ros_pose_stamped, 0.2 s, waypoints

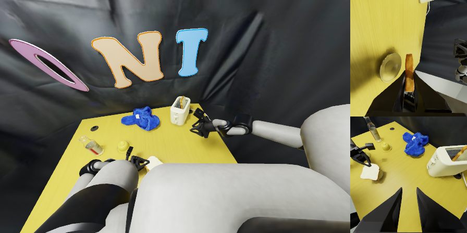R 405 -39 241, 36 68 -64, 89 -46 1, 32. L 267 222 90, 33 -84 -42, 15 -40 91, 15. Base. Camera 62 61 688, 70 0 -72, 1 -100 0
right_pose: {position: {x: 0.4052, y: -0.0394, z: 0.2408}, orientation: {x: -0.774, y: -0.471, z: -0.364, w: 0.216}}
right_gripper: {position: 0.0324}
left_pose: {position: {x: 0.2667, y: 0.2225, z: 0.0898}, orientation: {x: 0.830, y: 0.154, z: 0.102, w: 0.527}}
left_gripper: {position: 0.0149}
base: {forward: 0.0000, left: 0.0000, turn_left: 0.000}

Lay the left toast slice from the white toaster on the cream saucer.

right_pose: {position: {x: 0.4049, y: -0.0390, z: 0.2404}, orientation: {x: -0.773, y: -0.473, z: -0.362, w: 0.219}}
right_gripper: {position: 0.0326}
left_pose: {position: {x: 0.2628, y: 0.2204, z: 0.0735}, orientation: {x: 0.829, y: 0.159, z: 0.096, w: 0.527}}
left_gripper: {position: 0.0133}
base: {forward: -0.0005, left: 0.0002, turn_left: -0.001}
